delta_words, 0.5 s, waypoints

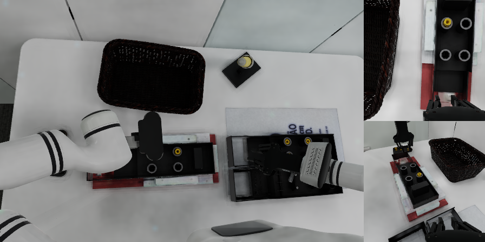R 306 749 79, -66 71 25, 36 0 93, 15. L -72 759 83, -4 100 4, 9 4 -99, 22. Camera 858, 13 97 22, 99 -14 0

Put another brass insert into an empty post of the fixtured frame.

R right 0 open 1 L left 167 down 37 near 2 tipnear 1 cw 11 tipleft 19 close 1
